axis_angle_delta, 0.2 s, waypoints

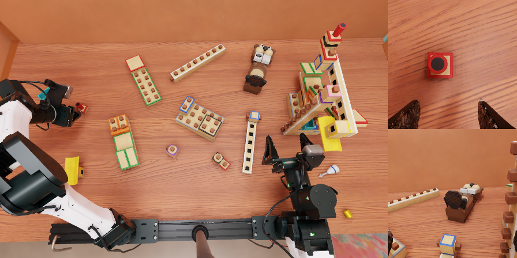R 242 -233 189, 100 8 -4, 8 -99 -10, 96. L 395 459 71, 43 -17 -89, -32 -95 3, 51. Camera 60 34 796, 34 -1 -94, -3 -100 0

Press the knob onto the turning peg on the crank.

right position: 0.0 0.0 0.0
left position: 1.1 0.5 0.2; rotation: 0.21 -0.87 -0.45 3.0; gripper: 5.1
